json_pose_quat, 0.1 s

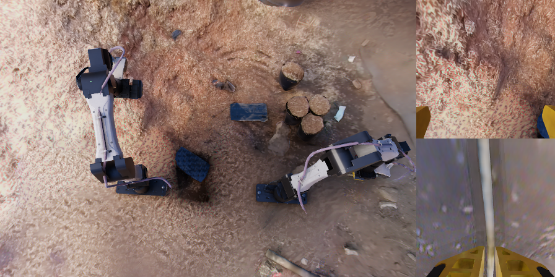R 98 -580 35, -11 4 -99, -99 3 12, 7. L 274 325 308, 46 -1 -89, -1 -100 1, 94. Camera -260 -5 1227, 37 2 -93, 6 -100 0
{"right": {"position": [0.098, -0.580, 0.035], "rotation": [0.029, 0.693, -0.719, -0.053], "gripper": 0.007}, "left": {"position": [0.274, 0.325, 0.308], "rotation": [0.007, 0.972, -0.004, 0.237], "gripper": 0.094}}

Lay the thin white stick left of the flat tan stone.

{"right": {"position": [0.101, -0.593, 0.059], "rotation": [0.046, 0.692, -0.720, -0.021], "gripper": 0.002}}
